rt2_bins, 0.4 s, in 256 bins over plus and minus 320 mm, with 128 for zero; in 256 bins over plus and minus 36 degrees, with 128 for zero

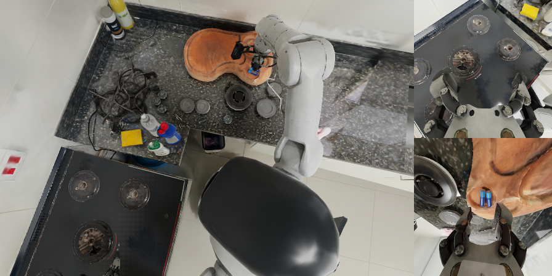R 308 -590 92, 0 0 -100, 23 -97 0, 50. L 354 447 179, 74 -32 -59, -37 -93 4, 120. Camera 197 -8 1010, 11 -17 -98, -83 -56 0

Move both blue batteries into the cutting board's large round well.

0 128 128 127 128 128 127 146 128 128 128 128 128 128 0
